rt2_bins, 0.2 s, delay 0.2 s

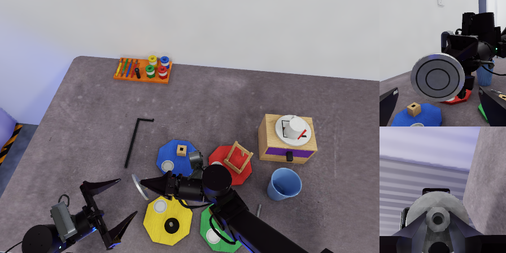R 324 132 185, 1 100 -3, 14 -3 -99, 24. L 286 179 179, 63 -77 11, -77 -64 -9, 91. Camera 152 -4 782, 51 7 -86, 12 -99 -1

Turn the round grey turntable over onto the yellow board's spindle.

0 128 128 128 128 128 128 217 141 114 129 128 129 128 0
